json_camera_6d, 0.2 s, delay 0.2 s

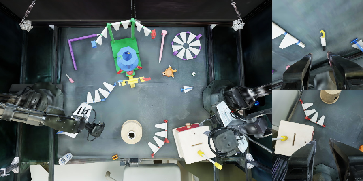R 241 135 553, -49 31 81, -45 -89 7, 24. L -275 120 763, -23 1 97, -48 87 -13, 28. Camera 857, 2 -9 -100
{"right": {"position": [0.241, 0.135, 0.553], "rotation": [-0.748, 0.331, -0.576, -0.448, -0.891, 0.069], "gripper": 0.024}, "left": {"position": [-0.275, 0.120, 0.763], "rotation": [0.847, 0.496, 0.193, -0.480, 0.868, -0.125], "gripper": 0.028}}

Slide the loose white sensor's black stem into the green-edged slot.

{"right": {"position": [0.240, 0.135, 0.553], "rotation": [-0.748, 0.331, -0.576, -0.448, -0.891, 0.069], "gripper": 0.024}, "left": {"position": [-0.293, 0.125, 0.776], "rotation": [0.872, 0.429, 0.234, -0.418, 0.903, -0.101], "gripper": 0.028}}
